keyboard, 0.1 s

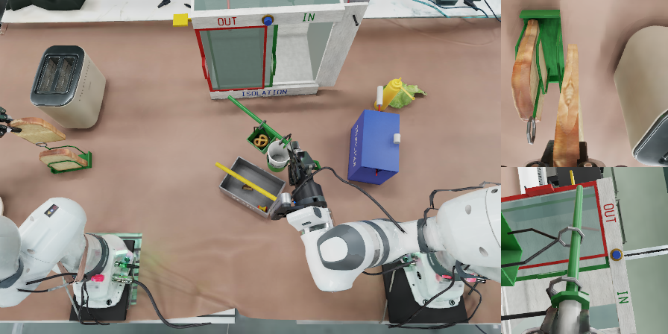R 105 727 308, -20 5 98, 17 -98 8, 18. L -722 805 419, 59 80 14, -19 -3 98, 16. Camera 1037, -1 94 33, 100 1 0

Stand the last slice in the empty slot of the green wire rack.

R> x18 L> d1 f1 s2
